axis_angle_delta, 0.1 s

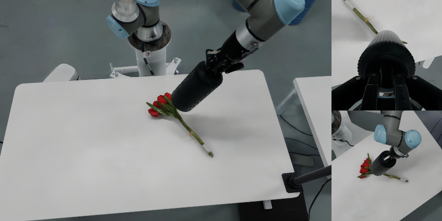R 360 414 346, 17 -36 -92, 39 -83 40, 19. Camera 825 457 976, -40 -17 -90, -41 91 1

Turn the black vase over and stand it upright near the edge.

position: 0.4 -2.0 1.4; rotation: -0.90 -0.44 0.00 11.3; gripper: 4.0
